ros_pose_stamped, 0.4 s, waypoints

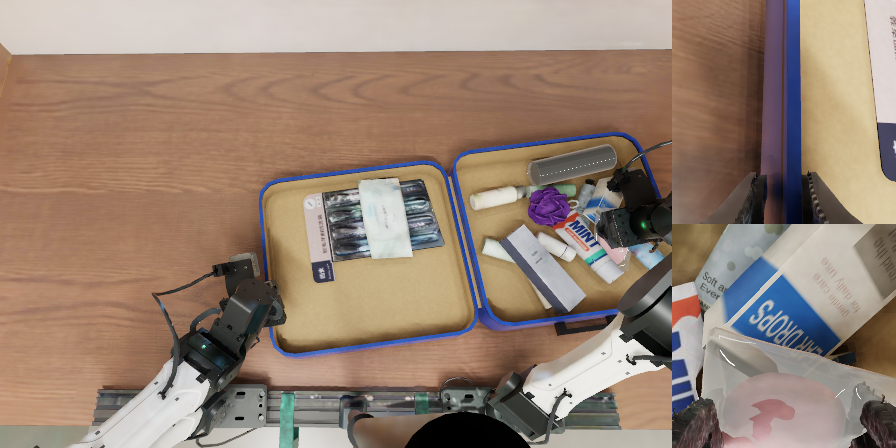R 331 -498 46, 27 3 -96, 25 -97 3, 56. L 206 160 44, 64 -16 -75, 14 -94 31, 15. Camera 18 16 914, 34 2 -94, 1 -100 -2
right_pose: {position: {x: 0.3306, y: -0.4977, z: 0.0460}, orientation: {x: -0.983, y: -0.126, z: -0.136, w: 0.000}}
right_gripper: {position: 0.0565}
left_pose: {position: {x: 0.2057, y: 0.1597, z: 0.0436}, orientation: {x: 0.928, y: 0.118, z: 0.330, w: 0.126}}
left_gripper: {position: 0.0148}

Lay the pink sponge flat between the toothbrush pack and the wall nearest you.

right_pose: {position: {x: 0.3301, y: -0.4978, z: 0.0469}, orientation: {x: -0.983, y: -0.126, z: -0.135, w: 0.004}}
right_gripper: {position: 0.0458}
left_pose: {position: {x: 0.2057, y: 0.1604, z: 0.0432}, orientation: {x: 0.929, y: 0.112, z: 0.331, w: 0.124}}
left_gripper: {position: 0.0075}
